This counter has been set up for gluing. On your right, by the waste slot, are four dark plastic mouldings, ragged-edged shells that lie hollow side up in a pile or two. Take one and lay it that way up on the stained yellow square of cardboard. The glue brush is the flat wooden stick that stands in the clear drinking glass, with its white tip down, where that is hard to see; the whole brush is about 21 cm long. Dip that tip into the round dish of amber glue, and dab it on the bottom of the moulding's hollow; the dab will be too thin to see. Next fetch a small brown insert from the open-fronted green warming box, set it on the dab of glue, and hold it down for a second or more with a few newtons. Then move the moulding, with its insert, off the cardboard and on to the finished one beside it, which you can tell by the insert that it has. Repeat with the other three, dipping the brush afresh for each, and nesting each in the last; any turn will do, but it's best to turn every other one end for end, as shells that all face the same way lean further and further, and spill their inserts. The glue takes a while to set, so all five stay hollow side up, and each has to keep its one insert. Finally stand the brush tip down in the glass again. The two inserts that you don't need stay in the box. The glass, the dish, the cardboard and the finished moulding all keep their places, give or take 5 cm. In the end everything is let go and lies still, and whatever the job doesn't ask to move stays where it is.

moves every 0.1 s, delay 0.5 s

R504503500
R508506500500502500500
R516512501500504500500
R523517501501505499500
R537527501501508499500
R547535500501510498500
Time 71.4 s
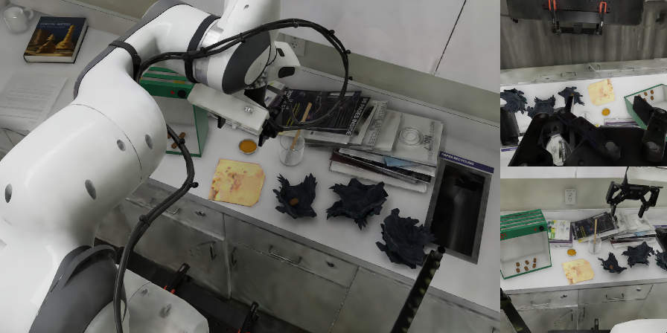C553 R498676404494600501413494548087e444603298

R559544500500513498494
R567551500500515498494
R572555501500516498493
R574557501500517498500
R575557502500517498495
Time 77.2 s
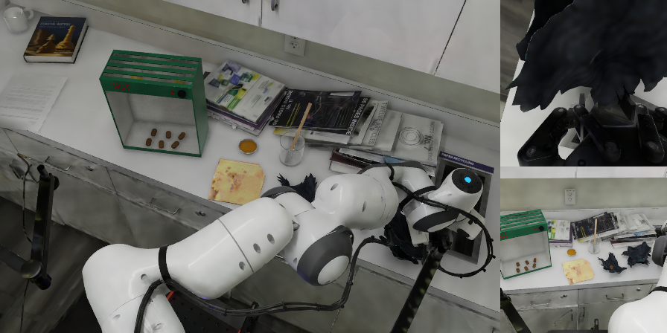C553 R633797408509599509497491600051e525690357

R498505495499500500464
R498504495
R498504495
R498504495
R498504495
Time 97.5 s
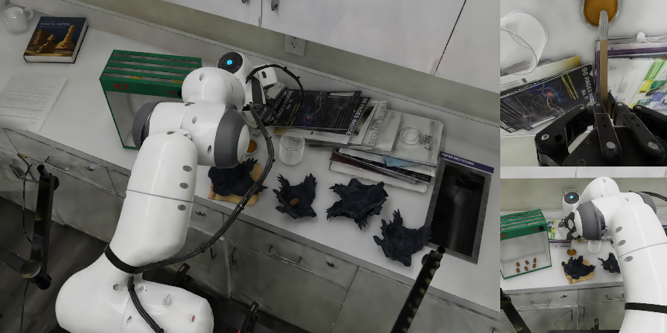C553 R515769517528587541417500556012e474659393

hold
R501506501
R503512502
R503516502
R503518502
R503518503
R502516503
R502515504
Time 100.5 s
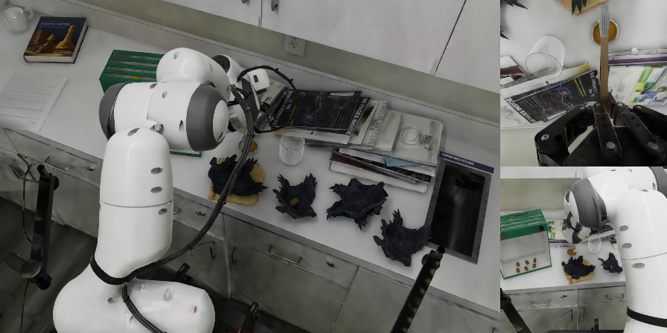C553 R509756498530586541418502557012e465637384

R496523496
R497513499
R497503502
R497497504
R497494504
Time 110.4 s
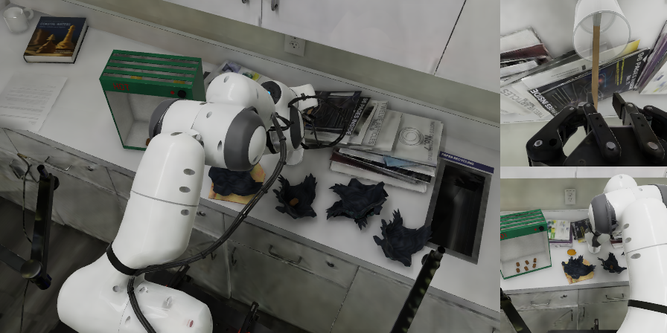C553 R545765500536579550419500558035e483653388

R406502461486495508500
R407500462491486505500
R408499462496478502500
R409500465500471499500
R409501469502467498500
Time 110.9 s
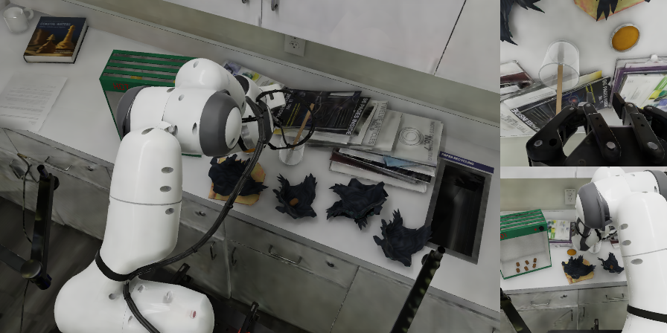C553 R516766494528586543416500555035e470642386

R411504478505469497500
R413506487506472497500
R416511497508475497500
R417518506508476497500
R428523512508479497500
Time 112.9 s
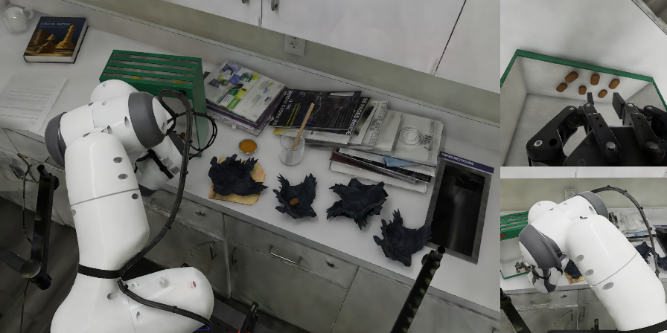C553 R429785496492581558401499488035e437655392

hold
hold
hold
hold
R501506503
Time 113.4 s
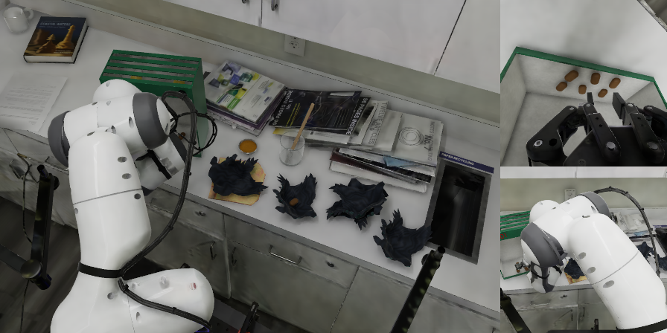C553 R429785496492581558401500487035e438655393

R501512506
R501519510
R501523512
R501522512
R500519511
R500516510
R499514509
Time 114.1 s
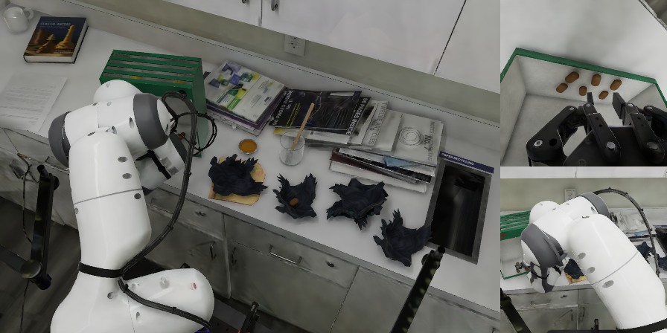C553 R429787497493581558401500487035e438657393

R499513509
R498513508
R499509506
R499506504
R499503503
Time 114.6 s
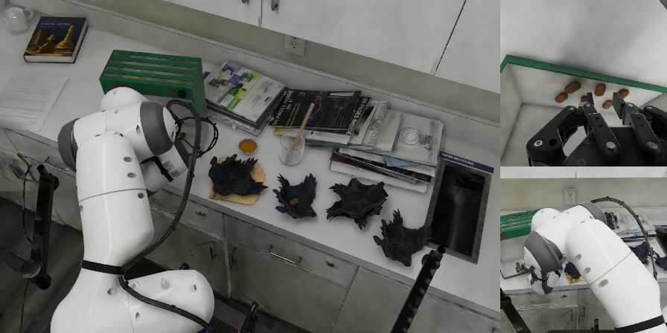C553 R430794500493582557401500487035e440664395

R499501502
hold
hold
R500500500500500500465
R501500499500500500465
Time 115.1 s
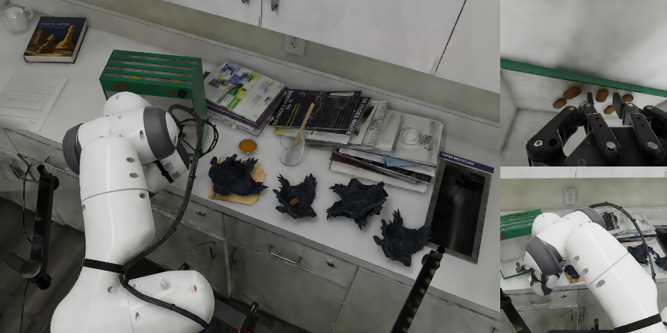C553 R430798501493581558401500487035e440668396

R500500499500500500468
R500500499500500500478
R500500499500500500483
R500500499500500500483
R500500499500500500483
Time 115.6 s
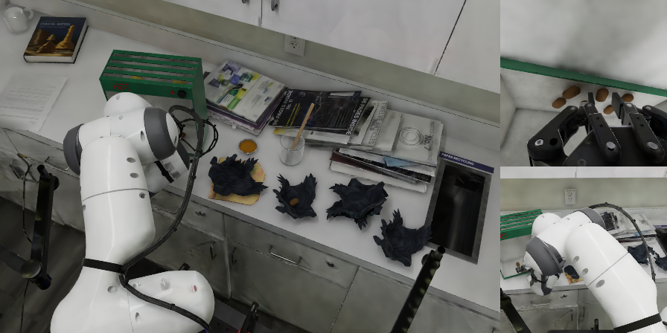C553 R429798502492581558401500487027e440668396

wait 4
R500492496
R501485492
R502475485
R503465479
R505454469
R507446460
R516442455499504499490
R524440451498508499490
R540441451498515499490
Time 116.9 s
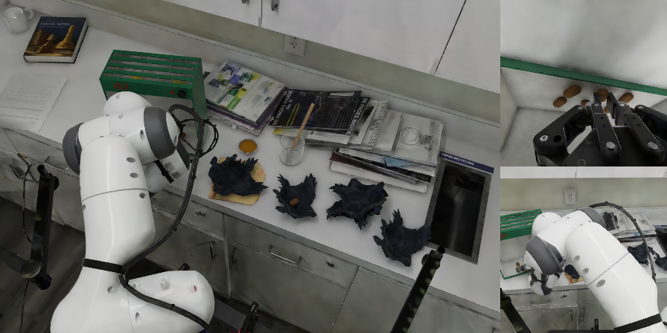C553 R430796501492581558401500487017e440666396

R552443450497520500490
R564453449497526501490e495442463
R571464447496530502490
R575476446496533502490
R575483446496533502490
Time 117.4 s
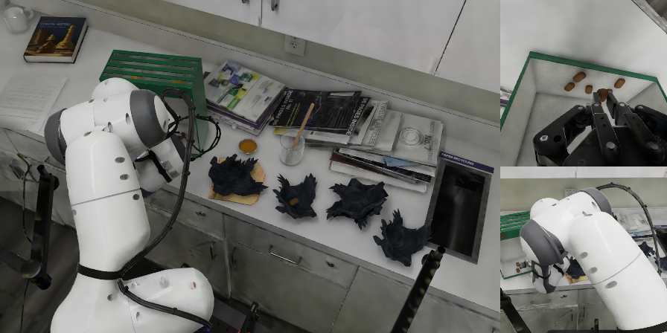C553 R434781492495581559400500491017e438651391

R571494450496533503490
R567503454497533503490
R557514463498530504490
R548522471499527503490
R534530484500519502490
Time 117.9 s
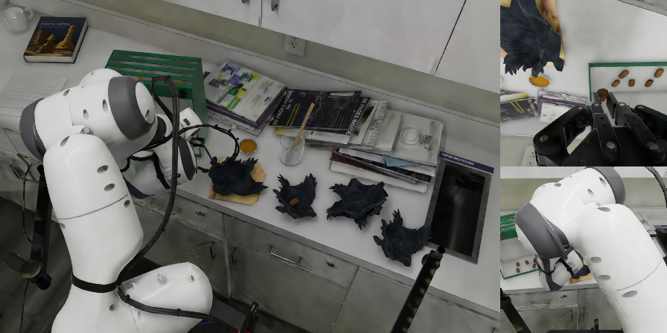C553 R460770478515582555403502524017e435636382

R525536494501512501490
R516531504502507501490
R509525511504504502490
R504513514505503502490
R502504514505502502490
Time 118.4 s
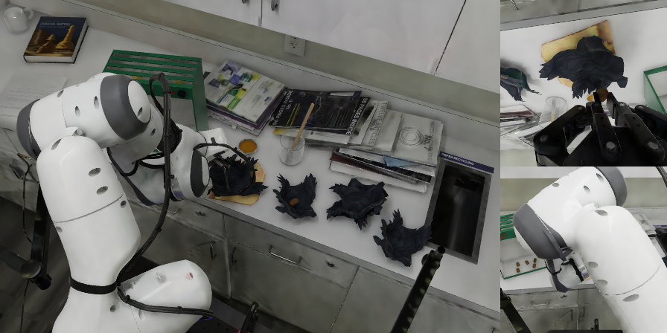C553 R484775461531585542418502557017e435636382

R500498513505502501490
R499495512505502502490
R499495511504502502490
R499495510504502502490
R499496508503501501490
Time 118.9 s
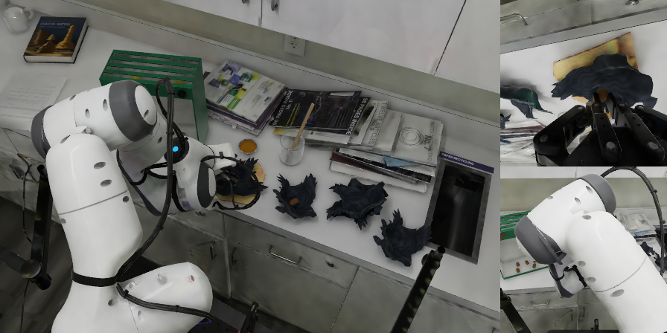C553 R489786458534586537422504562017e435644387

R499498505
R500499502
hold
hold
hold
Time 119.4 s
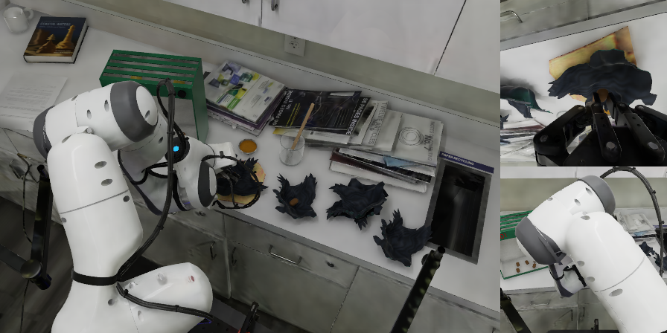C553 R489786460534586539422502563017e435645388

hold
hold
hold
R502506505
R503513509
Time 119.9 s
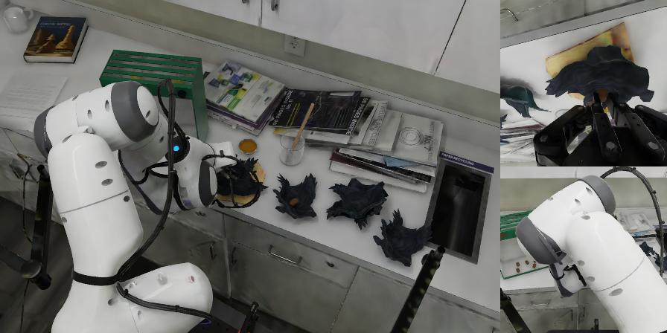C553 R489785461534585540423501563017e436645388

R505520513501501500490
R506526515
R504522512
R502520509
R500517507
R498516503
R497515501
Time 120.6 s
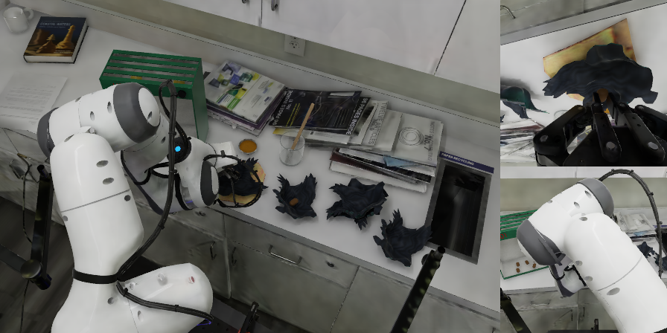C553 R490788463534585540423501563017e436648389

R497514498
R497512497
R498508498
R498507497
R497509496
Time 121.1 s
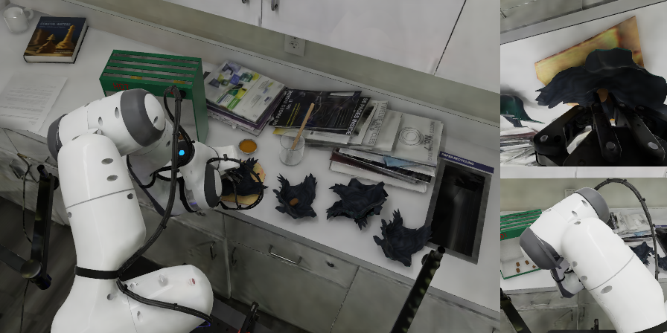C553 R491795465534585540423501564017e437655392

R497509496
R497511494
R496513492
R496513493
R496512493
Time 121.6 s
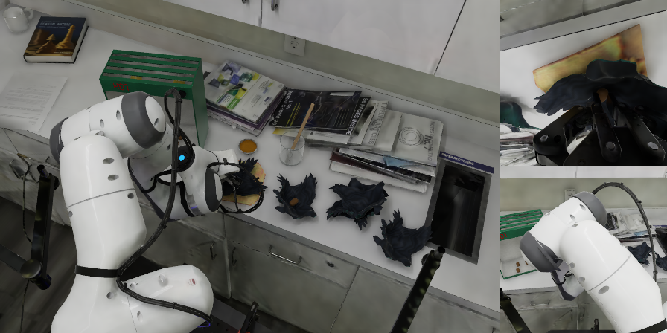C553 R491797465534584541423500563017e437657393

R496512493
R496512493
R496512493
R496512493
R496511493
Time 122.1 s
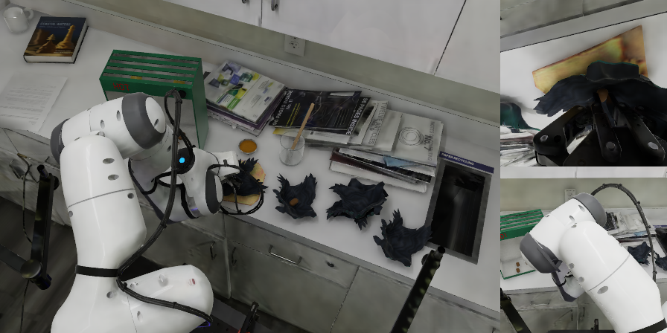C553 R491798465534584542422500563017e437658393

R496511493
R496511493
R496511493
R496511493
R496511493
R496511493
R496511493
R496511493
R496511493
R496511493
R496511493
R496511493
R496511493
R496511493
R496511493
R496511493
R496511493
R497507494
R498504496
R499500498
R500497500
R500497500498501500514
R500498499498501500510
R500498499498501500510
R500498498
R499498498
R499498498
R499498498
R499498498
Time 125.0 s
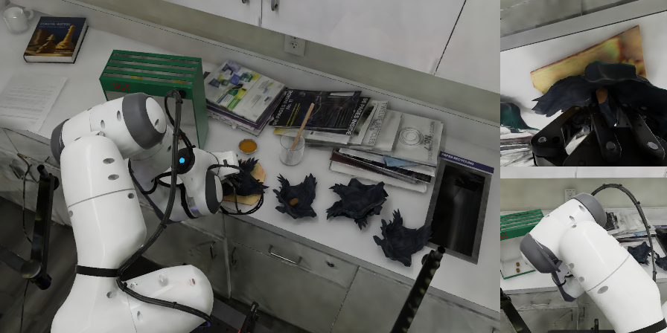C553 R491798465534584543422499563025e437659393

R499498498
R499498498
R499498498
R498490497
R497483496
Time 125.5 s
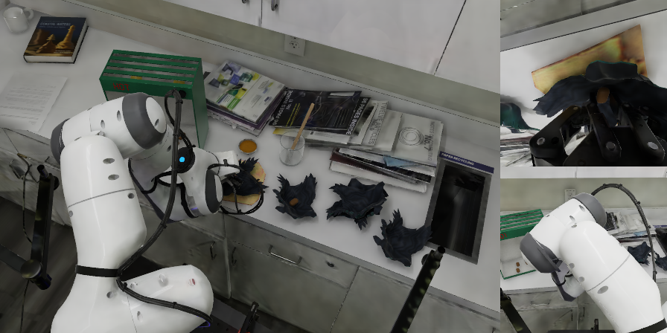C553 R491798465534584542423500564026e437658393

R496470495
R496459493
R501458494500500501500
R505460494499501503500
R515466499496503510508
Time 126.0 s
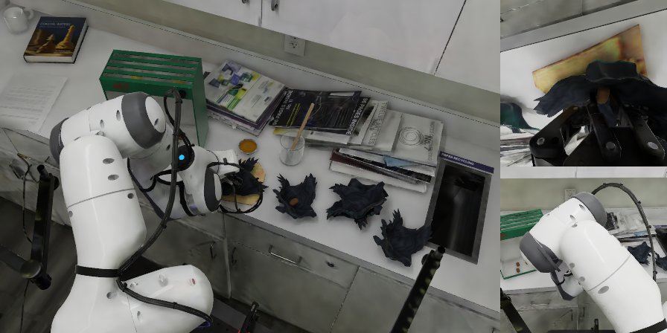C553 R491797465534585541423501564026e437657393

R523470504493504517508
R531472510492505522515
R532471514495504519509
R536471519496505519507
R525480515497504514500
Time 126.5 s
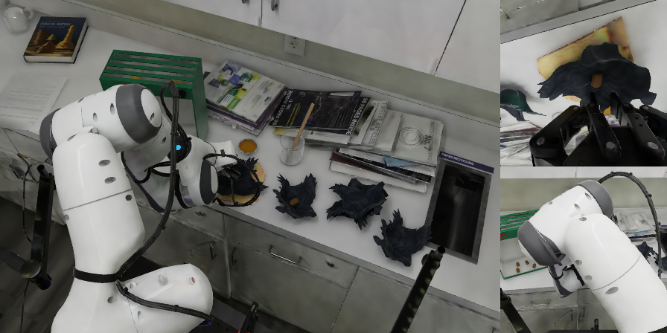C553 R489788465533586539424500565027e439647389

R522486517495505518508
R525490518493506522508
R526496519493506522511
R529501520495507520505
R522518520497506513500
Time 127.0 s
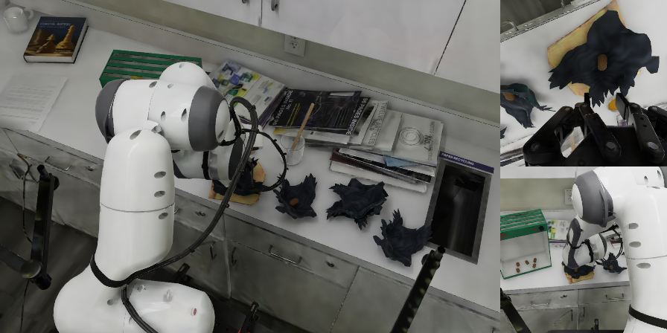C553 R498779467513595528430489570043e468634381

R513534520499505508500
R505540518500504504500
R502540515501503502500
R505530511501503501500
R509521509501503500500
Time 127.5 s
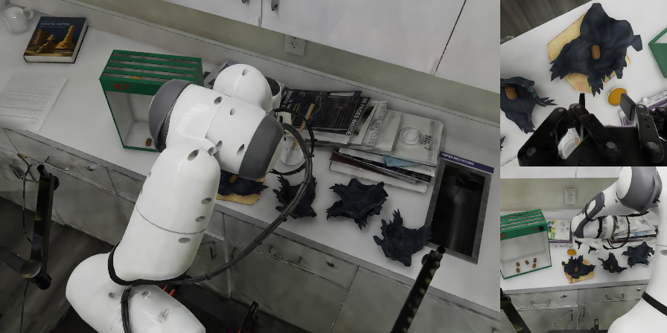C553 R506772470490598519437479575056e489634373

R511515508502504499500
R511512506501504499500
R510512505501504499500
R510512504501504499500
R509512503501503499500
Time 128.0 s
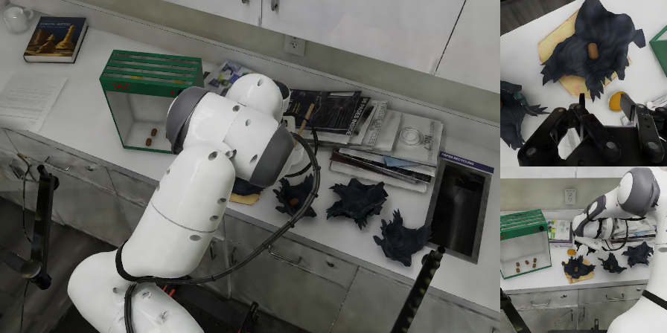C553 R505780474484597518439476576056e493641376

R508510503501503498500
R506506502
R503502502
R500498501
R499497501
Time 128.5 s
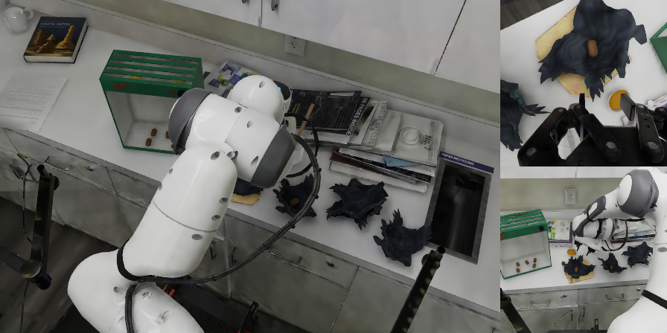C553 R506781475484597518440476576056e494643377

R499497499
R500498498
R501498497
R501498497
R501498497
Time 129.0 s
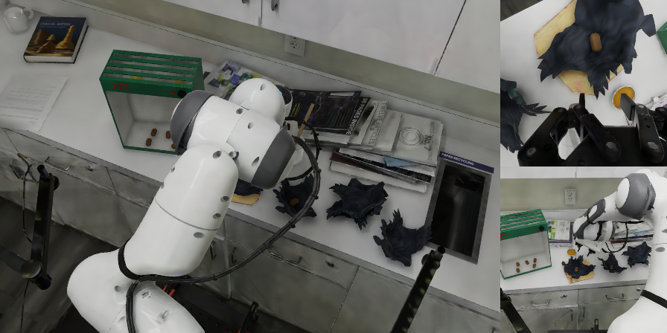C553 R508784476486597520441476577056e494645378

R500498497
R500498498
R499505499
R498512501
R497520503
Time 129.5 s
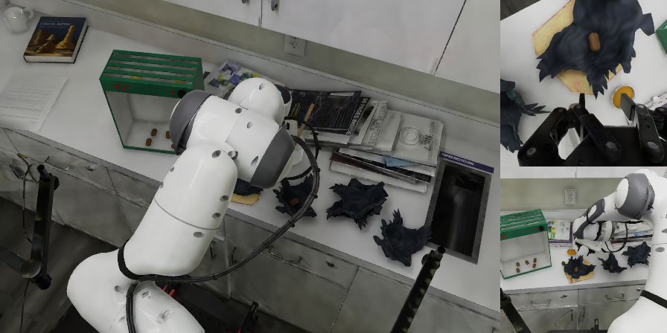C553 R508784476486597520441476577056e494646378

R496527505
R496529507
R497529510
R498527511
R499525511
R500519510
R501514509
R502511508
R502509507
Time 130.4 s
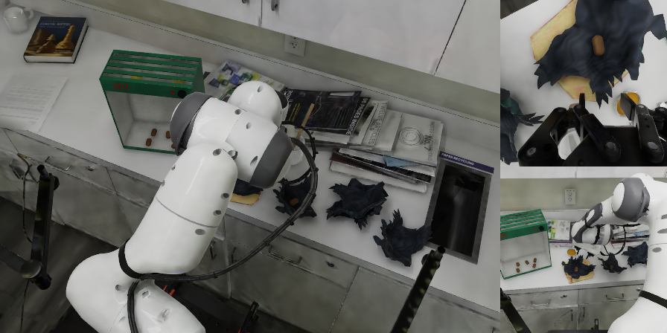C553 R506790475486597518441477577056e494649380

R501508505
R500506503
R499503502500500501460
R499501501500500501460
R499499500500500501460
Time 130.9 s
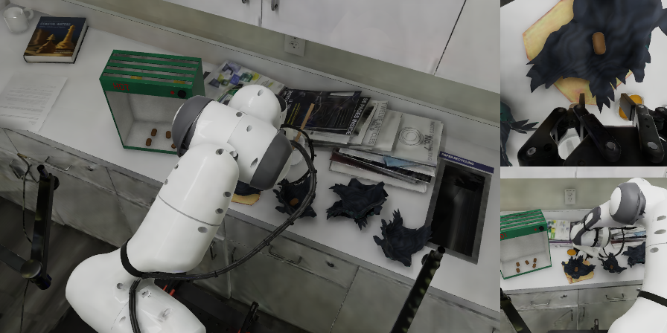C553 R506793477486597519441477577056e494653382

R499498499500500501460
R499498498500500501466
R499498498499500501468
R499498498499500501469
R499498498499500501469
